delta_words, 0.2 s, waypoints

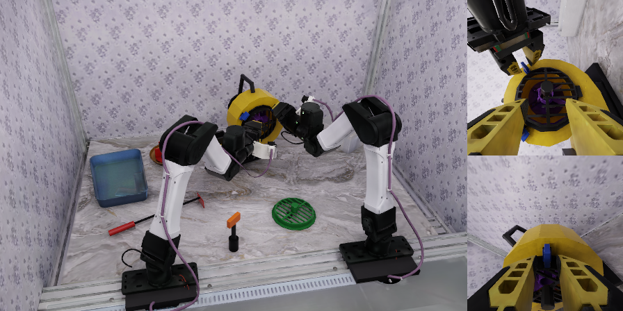R 156 718 1268, -45 -1 89, 55 78 28, 26. L 83 767 1194, 47 5 88, -4 100 -4, 52. Camera 941, 0 58 81, 100 0 0

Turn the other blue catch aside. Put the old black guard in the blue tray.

R right 0 open 1 L right 6 down 3 away 16 ccw 1 tipright 1 close 1
